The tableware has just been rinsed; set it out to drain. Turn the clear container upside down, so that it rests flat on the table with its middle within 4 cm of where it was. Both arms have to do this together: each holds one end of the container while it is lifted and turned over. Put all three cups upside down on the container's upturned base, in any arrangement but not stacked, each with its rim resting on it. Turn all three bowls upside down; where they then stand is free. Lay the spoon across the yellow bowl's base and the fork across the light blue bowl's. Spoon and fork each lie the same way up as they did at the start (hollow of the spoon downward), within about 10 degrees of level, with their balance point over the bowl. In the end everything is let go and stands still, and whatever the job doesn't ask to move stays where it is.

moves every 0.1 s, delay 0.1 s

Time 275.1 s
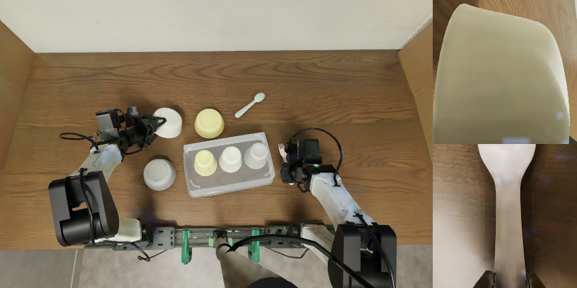C571 R564718299496597526599501513017 L453700335564553555539415535046

R500471519509500500490
R500483512506500500490
R500485510505500500490
R500485510505500500490
R500485511505500500490
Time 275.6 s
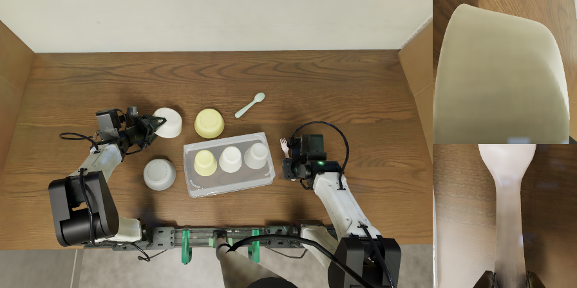C571 R564713301495596529599501513017 L453700335564553555539415535046

R500487510505500500490
R500492507503500500490
R500497503
R500499501
hold
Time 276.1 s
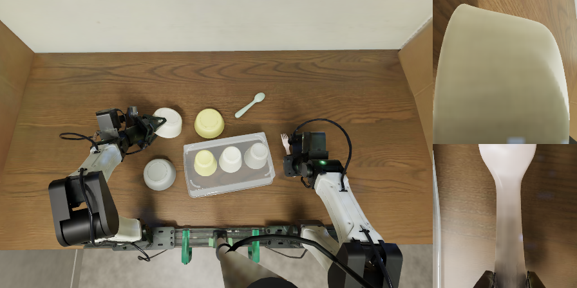C571 R564710303496594533599500513017 L453700335564553555539415535046

hold
L500506499
L501511498499500500490
L502523495496499500490
L503534490494499500490
L504539487493499500490
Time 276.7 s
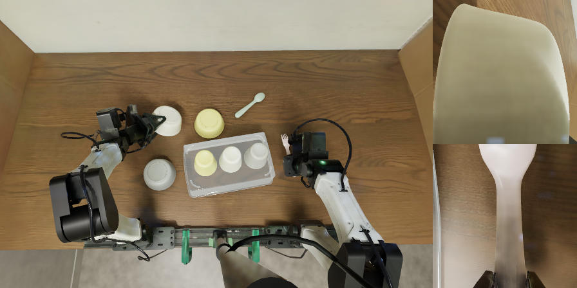C571 R564710303495594533599500513017 L453702337564551558540414532046

L506540484491499499490
L505531486493499499490
L505524487494499499490
R496487494504505502490 L504518487494499499534
R492473488509509504490 L503515487494499499534
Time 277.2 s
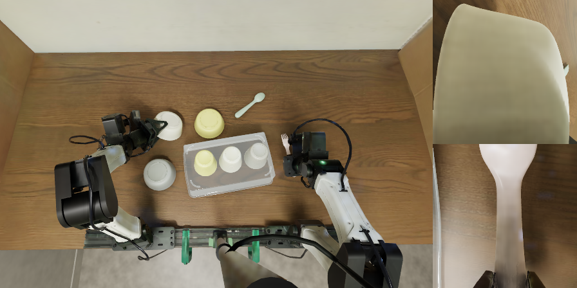C571 R564710302495594533599500513017 L452710336563553557540415534053

R491469488511512505490 L502513487494499499526
R489471486510513506490 L501515486494500499500
R488474483507514506490 L500516485494500499500
R487470484509516506490 L498517484494500499500
R493477492507514504490 L499515485495500499500
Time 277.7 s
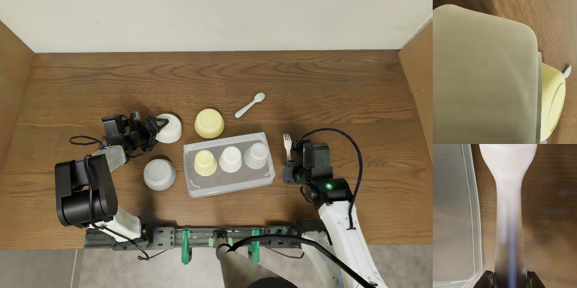C571 R558695295492588547600507504017 L452711336563553557540415535078

R495475494508515503490 L499516483495501499500
R494473490508516503490 L499517482495501498500
R491467487510517504490 L497517482495501498500
R497472494510517503490 L500516482495501498500
R494473497508516503490 L501514483496502498500
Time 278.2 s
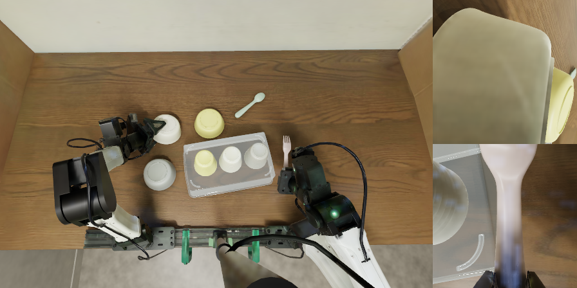C571 R551683290491581557599514496017 L449714335562554557540416536078

R489475495505515502490 L501514483496502498500
R482470495507513502490 L500514483495501498500
R490477501507514502490 L501513483495501498500
R487481504505512501490 L501512481495502498500
R480482503503509500490 L499511479495502498500
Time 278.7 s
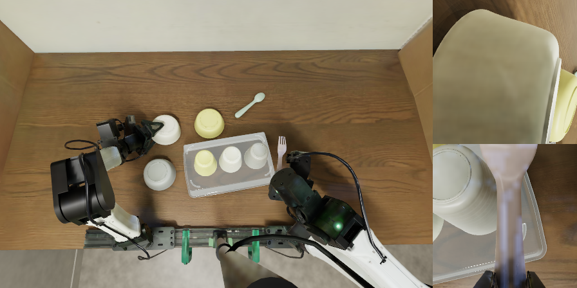C571 R543674286491580560598518491017 L447715333562554557540416536078

R470481502502504500490 L498509479496502498500
R466485504500502500490 L496507478497502498500
R464489505499499500490 L496506477498502498500
R462493505497496499490 L495504477
R460497504496493498490 L497502479
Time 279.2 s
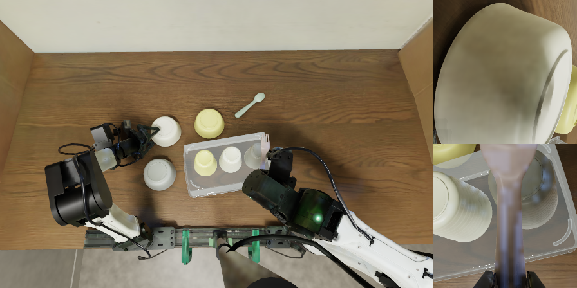C571 R528668285489582556598517495017 L442717329562555556539417539078

R457499503495491499490 L498500481
R454501502495489499490 L499499482
R467501501497491499490 L501498485
R466501501497490500490 L503493488500501500500
R462502502497489500490 L504488490
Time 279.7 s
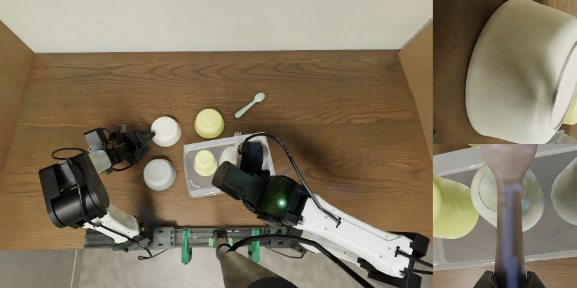C571 R513668286484587547599515505017 L440717325563556555539417540078

R453503502497487499490 L504484491499499501500
R466505501498490498490 L503488492
R465505500499490499490 L500481492499497502500
R461504501499489500490 L499475490496494503500
R453504502499488500490 L496466491496492505500
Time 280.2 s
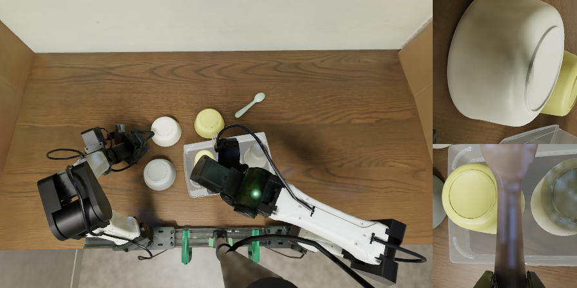C571 R498668287478588541597517517017 L440710323561557555540418541078

R466506501499490499490 L495474495497493504500
R466507500501490499490 L489477494497492505500
R462507500502490500490 L483479489495491505500
R453509501502488500490 L478473485495490507500
R467510501502491498490 L482477493499493507500
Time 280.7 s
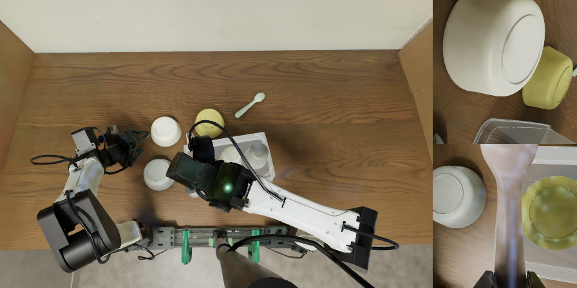C571 R482669287472588537594518528017 L436700318553564556538423551078

R469514501502491497490 L479482490499493508500
R466517502503490497490 L474486483497492508500
R458523503503488497490 L468484478497490510500
R470521501502490496490 L476485486500494509500
R474525501502489495490 L476486485499495510500
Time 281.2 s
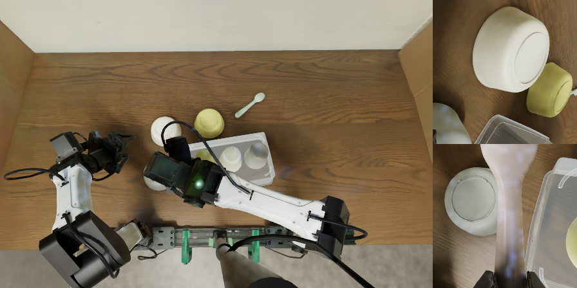C571 R470676288470589535591515539017 L426694312541569559537428559078

R473527503502489495490 L475487481497494509500
R468534503502487494490 L469484478497492510500
R477531501501489493490 L476486485499495510500
R479533501500489493490 L476486484498495510500
R477533503501489493490 L475486480496494509500
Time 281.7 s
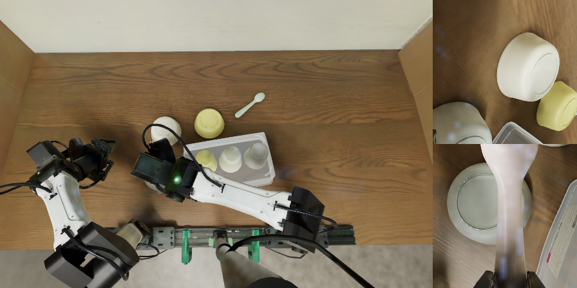C571 R461686290472591531586510550016 L417689305531575559536434566078

R474540504500487492490 L470484476496492510500
R481536502500490493490 L477486482497495510500
R484535502500490493490 L476487481497495510500
R485533504500490493490 L474485478495494509500
R484536506500490493490 L469483474495492510500
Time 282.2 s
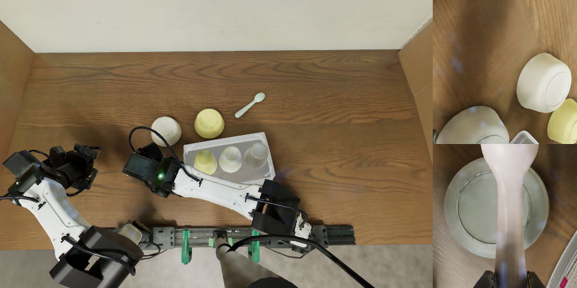C571 R454697291476593526580504560016 L406684297518580557532440573078

R490531504500493494490 L478488482496496509500
R494521502500495496490 L482491483496496508500
R496509502501497498490 L484492483495496506500
R496506502 L482490483496495506500
R498508502 L485491485496496506500
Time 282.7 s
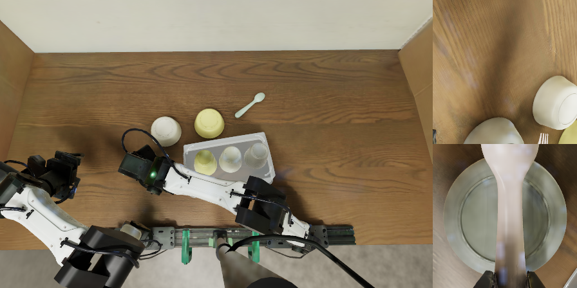C571 R451703291478595524576501565016 L396679291506583555530446578078

R499510501 L489495487496497504500
R499509501 L491497489496498503500
R500506502 L493497490496498502500
R500502502 L494498491496498502500
L494499491497498502500
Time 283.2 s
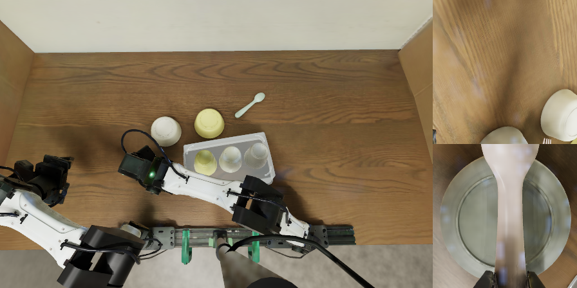C571 R451705291479595523575500566016 L392676287500584554530449581078

L494498491497498501500
L494498492497498501500
L497499494497499501500
L499501495
L501502496
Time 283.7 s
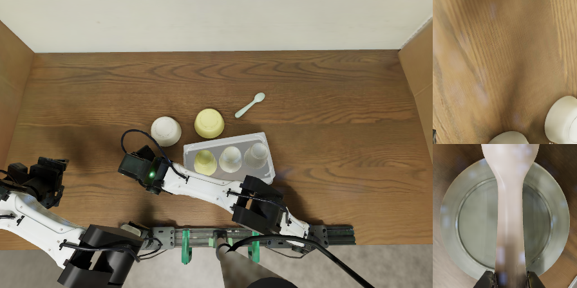C571 R451705291479595524575500566016 L390675286497585553529450582078

L501501496
L501501497
L501501497
L500501498
L501501498
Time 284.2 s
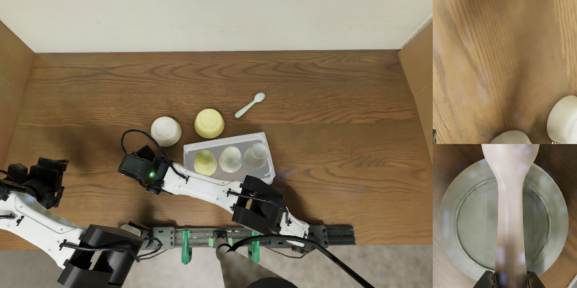C571 R451705291479595524575500566016 L390676285497586551529451583079

hold
hold
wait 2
R500505500
R500510499
R502520499499500498490
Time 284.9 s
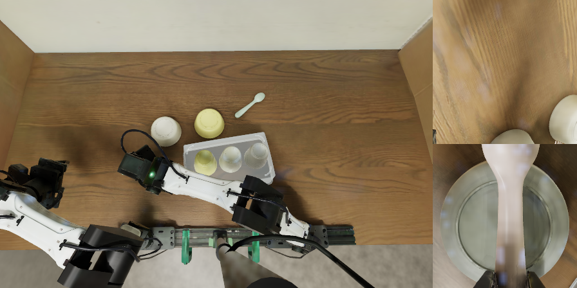C571 R450705292478594525575500566016 L390676285497586551529452583079

R504529498498500496490
R505531498497500495490
R505528497498500496490
R504520497498500497490
R503514497
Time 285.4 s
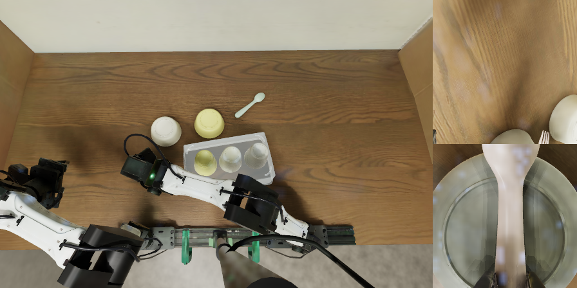C571 R451713292480595524575499566016 L390676285497586551529452583079

R503510498499500498527
R503509498499500499527
R504509498499500498519
R505509497498500497500
R505508496498500497500
